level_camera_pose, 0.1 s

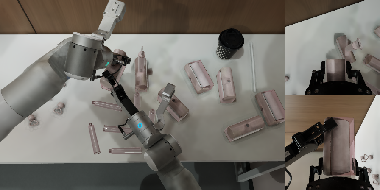R -85 695 364, -58 2 81, 2 100 -1, 61. L -63 675 436, 20 82 53, 94 -1 -33, 46. Camera 872, 1 91 42, 100 -2 0
R479674341442502581502600499061 L484669359520582553594499467046

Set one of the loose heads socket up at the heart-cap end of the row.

R479673341442502582502600499070 L484669359520582553594499467001
